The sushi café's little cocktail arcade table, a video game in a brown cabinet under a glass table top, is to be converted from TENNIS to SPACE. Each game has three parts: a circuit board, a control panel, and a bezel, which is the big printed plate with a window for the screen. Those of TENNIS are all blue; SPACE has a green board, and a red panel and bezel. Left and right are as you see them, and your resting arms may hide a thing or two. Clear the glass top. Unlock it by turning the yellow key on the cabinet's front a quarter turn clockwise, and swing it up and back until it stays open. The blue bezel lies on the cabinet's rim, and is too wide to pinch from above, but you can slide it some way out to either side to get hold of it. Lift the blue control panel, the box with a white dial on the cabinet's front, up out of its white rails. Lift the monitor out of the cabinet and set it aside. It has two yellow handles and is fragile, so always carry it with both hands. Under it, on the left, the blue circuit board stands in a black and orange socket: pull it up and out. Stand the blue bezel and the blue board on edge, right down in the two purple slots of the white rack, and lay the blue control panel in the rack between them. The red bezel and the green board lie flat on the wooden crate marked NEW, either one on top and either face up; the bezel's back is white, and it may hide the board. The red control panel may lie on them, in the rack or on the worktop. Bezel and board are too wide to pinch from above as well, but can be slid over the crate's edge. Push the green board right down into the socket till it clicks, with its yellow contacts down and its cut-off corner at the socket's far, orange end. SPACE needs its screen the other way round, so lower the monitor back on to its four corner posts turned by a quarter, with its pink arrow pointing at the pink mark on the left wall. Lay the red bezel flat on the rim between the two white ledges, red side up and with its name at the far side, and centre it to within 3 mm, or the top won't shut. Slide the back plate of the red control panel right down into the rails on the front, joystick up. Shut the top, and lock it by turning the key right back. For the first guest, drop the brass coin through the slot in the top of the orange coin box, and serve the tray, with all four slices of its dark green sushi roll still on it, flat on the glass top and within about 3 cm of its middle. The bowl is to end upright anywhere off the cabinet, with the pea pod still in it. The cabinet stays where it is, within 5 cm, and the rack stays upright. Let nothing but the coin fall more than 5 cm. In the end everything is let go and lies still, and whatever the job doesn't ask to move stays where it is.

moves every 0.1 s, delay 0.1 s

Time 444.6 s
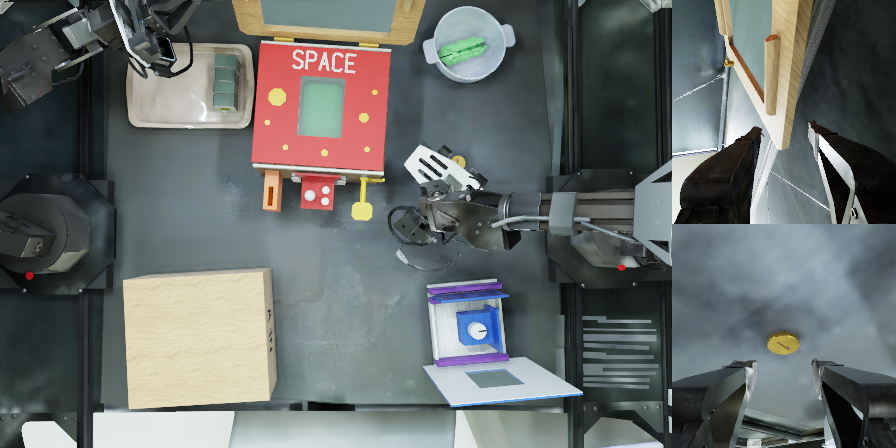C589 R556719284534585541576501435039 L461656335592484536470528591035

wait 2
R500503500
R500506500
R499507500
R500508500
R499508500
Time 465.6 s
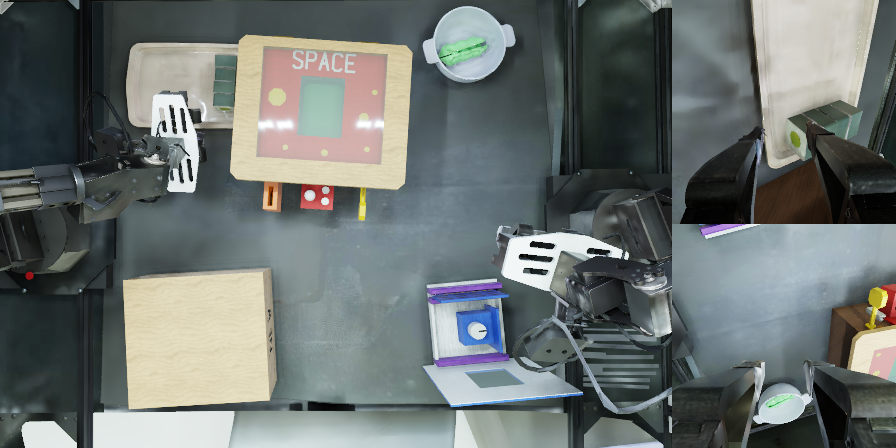C589 R558667254481594527596523487028 L443715301502587549500451587031

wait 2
L500503500
L500506500
L500507500
L499508500
L498509499
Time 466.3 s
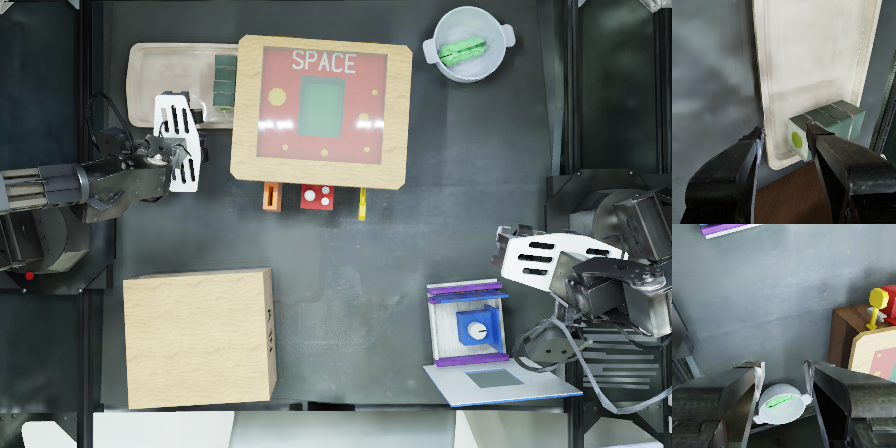C589 R558667254481594527596523487028 L444717301502587549500451587031

L498509499
L498509499
L497509499
L497509499
L498509499
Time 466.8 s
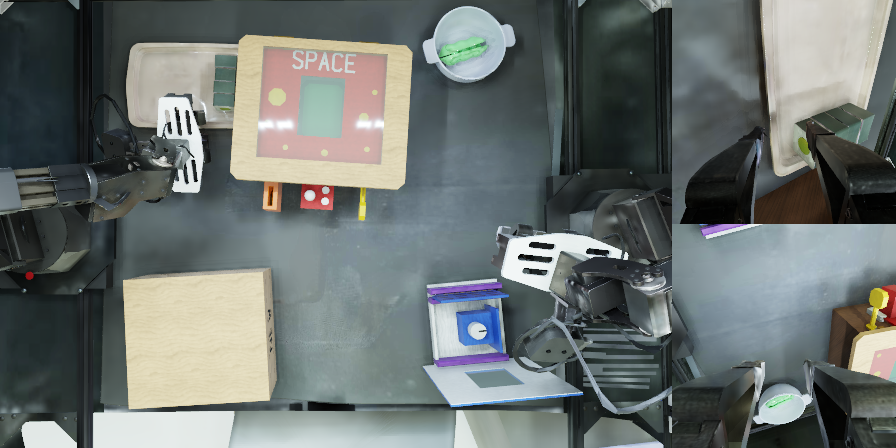C589 R558667254481594527596523487028 L444719301502587550500450587031

L498509499
L497508499
L497509498
L497510499
L497509498
